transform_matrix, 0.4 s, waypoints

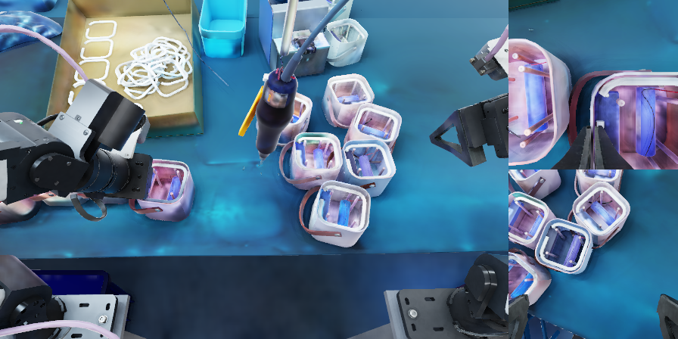R 211 -285 214, 52 22 -83, 38 -93 -1, 89. L 217 205 77, 45 -6 -89, -13 -99 0, 2. Camera -71 16 557, 53 -2 -85, -2 -100 1
right matrix: 0.767 0.378 0.518 0.211 0.307 -0.926 0.222 -0.285 0.564 -0.011 -0.826 0.214; gripper: 0.089
left matrix: 0.884 -0.128 0.450 0.217 -0.114 -0.992 -0.058 0.205 0.454 0.000 -0.891 0.077; gripper: 0.002

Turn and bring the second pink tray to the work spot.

right gripper: 0.090
left matrix: 0.881 -0.126 0.455 0.218 -0.109 -0.992 -0.064 0.203 0.459 0.007 -0.888 0.090; gripper: 0.000
